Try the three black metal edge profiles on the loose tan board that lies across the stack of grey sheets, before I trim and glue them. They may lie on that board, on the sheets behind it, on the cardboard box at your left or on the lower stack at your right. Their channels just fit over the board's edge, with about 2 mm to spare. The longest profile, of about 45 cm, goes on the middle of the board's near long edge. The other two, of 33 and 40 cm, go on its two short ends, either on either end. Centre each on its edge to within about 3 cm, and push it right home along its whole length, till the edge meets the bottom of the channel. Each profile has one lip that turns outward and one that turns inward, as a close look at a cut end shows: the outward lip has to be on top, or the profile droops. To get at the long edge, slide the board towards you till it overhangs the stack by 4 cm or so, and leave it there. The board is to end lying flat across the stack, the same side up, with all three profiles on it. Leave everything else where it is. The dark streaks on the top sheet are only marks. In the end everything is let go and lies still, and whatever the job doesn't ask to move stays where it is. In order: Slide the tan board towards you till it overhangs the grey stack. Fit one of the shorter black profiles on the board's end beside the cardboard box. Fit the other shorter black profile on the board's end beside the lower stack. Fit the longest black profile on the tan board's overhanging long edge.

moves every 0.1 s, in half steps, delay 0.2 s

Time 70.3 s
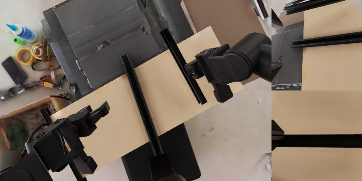C592 R552701275489599509414495449002e607598231 L467669237537583542414548480065e404597148

R676460537510510454498e530504484
R630466523506508465498e522504488
R579478513502504479498e512504495
R533490505500502491498e505502498
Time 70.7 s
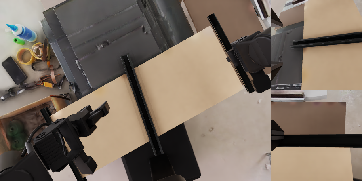C592 R591694285527595517416532455002e613599228 L467669237537583542414548480065e404597148

R511496501
R504500500
R504500500
R504500500
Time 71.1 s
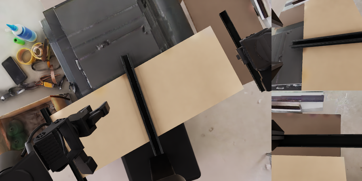C592 R598692286533593517418537457002e614599228 L467669237537583542414548480065e404597148

R503500499
hold
hold
hold
R502530501e501514507
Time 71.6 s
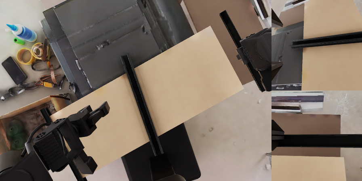C592 R598692286533593517418537457002e614600228 L467669237537583542414548480065e404597148

R497594501e499544524
R495646493e497570537
R495632479e498564530
R496568480e500532513
R496518491
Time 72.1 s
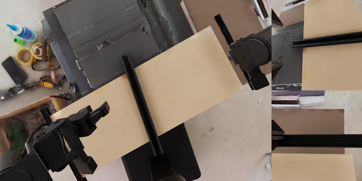C592 R598710287534592518418538458002e614607232 L467669237537583542414548480065e404597148

R496500500
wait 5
R497504501
R497506501
R497508496
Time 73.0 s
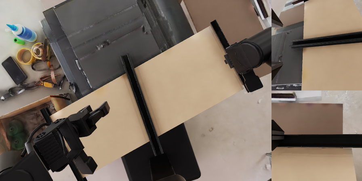C592 R598716285533593517418538457002e614611234 L467669237537583542414548480065e404597148

R499508497
R501510498
R502510501
R500508500
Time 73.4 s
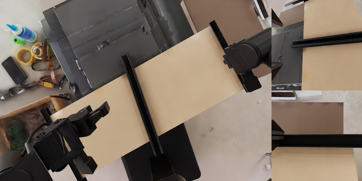C592 R597717285533593517418537457002e613611234 L467669237537583542414548480065e404597148

R502506501
R502506501
R502506501
R502506501
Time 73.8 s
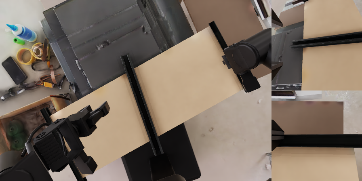C592 R597718285533593517418537457002e613612234 L467669237537583542414548480065e404597148

R502506501
R501506503
R501506503
R502506501
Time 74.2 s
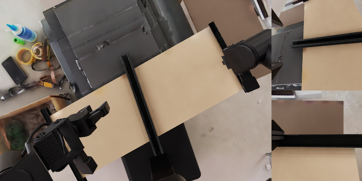C592 R597720284533593517418537456002e613613235 L467669237537583542414548480065e404597148

R502506501
R500500500
hold
hold
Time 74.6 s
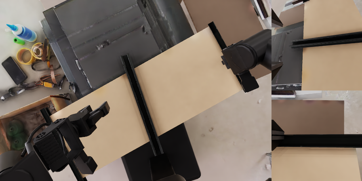C592 R597720285533593517418537456002e613613235 L467669237537583542414548480065e404597148

hold
R502502501497500505498
R502504501495500511498
R503504499492500516498
R503506499489502521498
R501506498487502525498
R501506498487502525498
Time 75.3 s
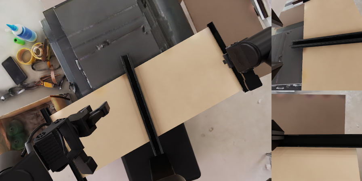C592 R596721285525596513416528454002e615613234 L467669237537583542414548480065e404597148

R497506496490502520498
R497504496493502514498
R494502495494500512498
R497502496494500508498
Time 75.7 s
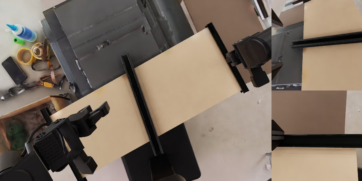C592 R595722284509599505412511453002e617615233 L467669237537583542414548480065e404597148

R496502498496502504498
R495502497
R494502495498500504498
R494502495
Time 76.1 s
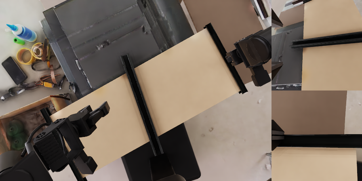C592 R594722284504600502412505453002e617616233 L467669237537583542414548480065e404597148

R492500494
R488500492498500504498
R490500493
R490500493
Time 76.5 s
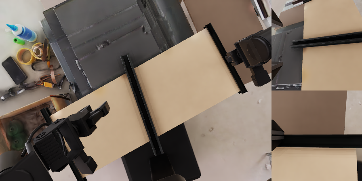C592 R594722283504600502412504453002e618616233 L467669237537583542414548480065e404597148

R490502493
R490502493
R490500493
R490500493
R490502493
R489502495
R493500496
R498500499
R496502498498500504514
R497502496499500502512
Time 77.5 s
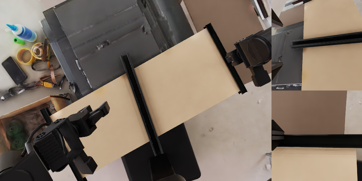C592 R594722283503600502412504453002e618616233 L467669237537583542414548480065e404597148

R497500496497500501509
hold
hold
hold
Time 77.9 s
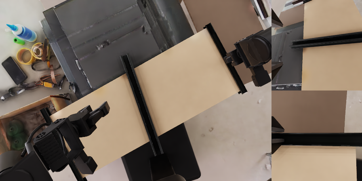C592 R594722283502600501412502453013e618616233 L467669237537583542414548480065e404597148

hold
R502498501
R502496501
R502484501
R501472503
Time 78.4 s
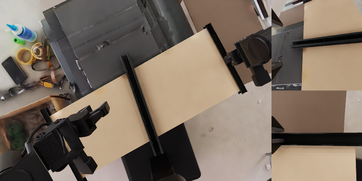C592 R594722283502600500412502453013e618616233 L467669237537583542414548480065e404597148

R503444504
R504424504
R503426508
R503438508
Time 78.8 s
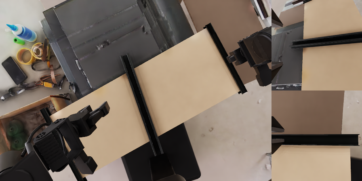C592 R594714283502600499412502453013e618613232 L467669237537583542414548480065e404597148

R502466505
R500486504
hold
hold
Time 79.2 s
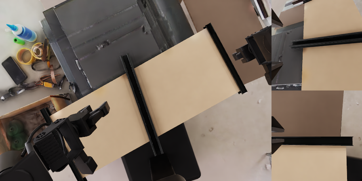C592 R595705284502600500412502453013e619609229 L467669237537583542414548480065e404597149

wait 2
L497506505498500504500e503500508
L494522517493498510500e509498531
L491546531487494521500e518500563
L499568542482494527500e527508592
L517584547477496529500e537524617
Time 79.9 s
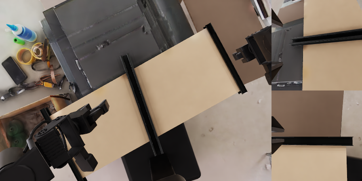C592 R595704284502600500412502453013e619609229 L465672240531586540412542478065e405597153

L538598544472498529500e547544633
L568608534472500524500e557566636
L593610520470502519500e566586632
L611606502469502513500e571600617
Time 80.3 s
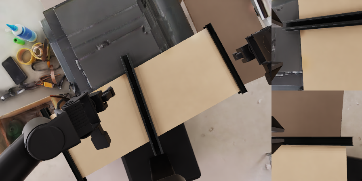C592 R595704284502600500412502453013e619609229 L468687249510596527407519469065e413603174

L618596488471502508500e572604597
L613580476474502503500e567598572
L594558474478502500500e553580549
L562536480485500499500e535552529
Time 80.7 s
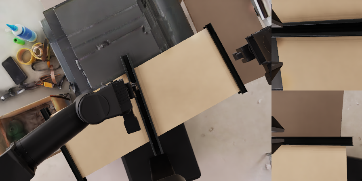C592 R595704284502600500412502453013e619609229 L487705250500600508406502467065e425619195

L530518490494500499500e516524513
L508506497
hold
hold
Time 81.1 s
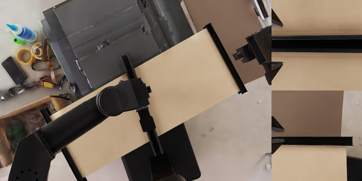C592 R595704284502600500412502453013e619609229 L497711247500600499405500468065e432629201

hold
L502508501
L501514503
L501524503
L499534502
L499538497
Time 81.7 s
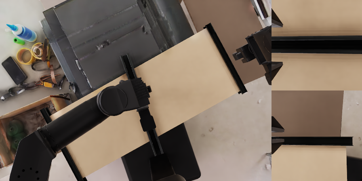C592 R595704284502600500412502453013e619609229 L497713247500600500405500468065e432630201

L499536497e498532499
L501532498e498532499
L504528497
L500520500
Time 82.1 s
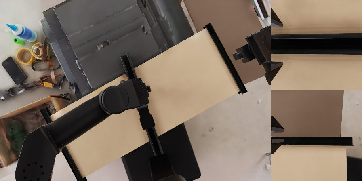C592 R595704284502600500412502453013e619609229 L497719247499600500405499468065e433634202

L500512500
L500506500
hold
L500502500500500500460
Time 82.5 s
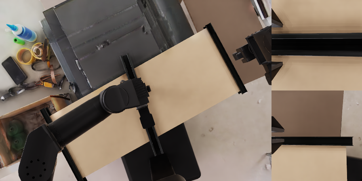C592 R595704284502600500412502453013e619609229 L497722247500600499405500467065e433636202

L501502498500500500460
L501502498500500500460
L501502498500500500463
L501502498500500500464
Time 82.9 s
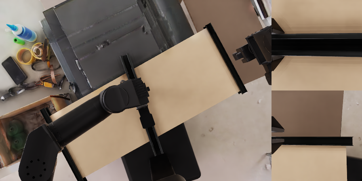C592 R595704284502600500412502453013e619609229 L497722247500600500405500467036e433636202

L501502498500500500463
L500498500
L500492500
L500468500e489498495
L500446500e486488493
L504438502
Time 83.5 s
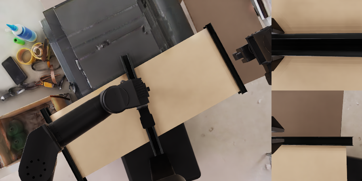C592 R595704284502600500412502453013e619609229 L497721247499600499405499468037e433636202

L499440502
L498462504
L500482504
L499494502
